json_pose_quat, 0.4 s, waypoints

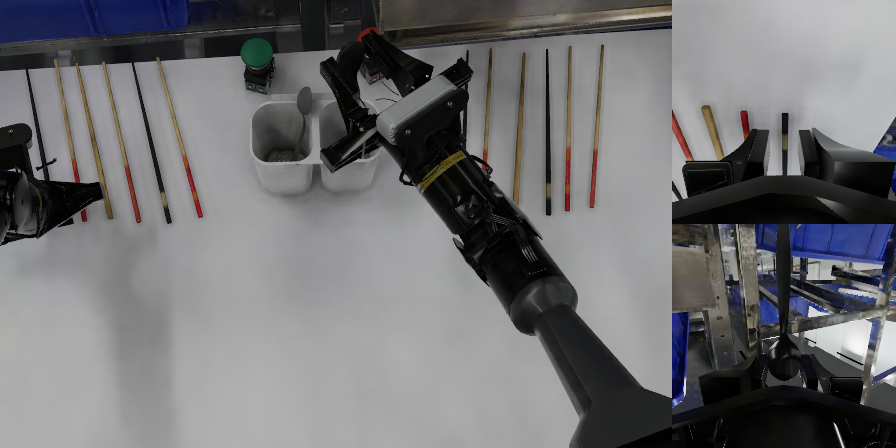R 512 -45 286, 81 59 2, -59 81 1, 34. L 442 318 36, 26 8 -96, -27 96 0, 22. Camera 108 -30 1019, 31 0 -95, 1 -100 0
{"right": {"position": [0.512, -0.045, 0.286], "rotation": [0.679, -0.213, 0.666, 0.226], "gripper": 0.034}, "left": {"position": [0.442, 0.318, 0.036], "rotation": [0.137, -0.137, 0.981, 0.019], "gripper": 0.022}}

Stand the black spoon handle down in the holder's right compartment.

{"right": {"position": [0.510, -0.047, 0.200], "rotation": [0.676, -0.218, 0.668, 0.223], "gripper": 0.000}, "left": {"position": [0.442, 0.318, 0.037], "rotation": [0.137, -0.137, 0.981, 0.020]}}
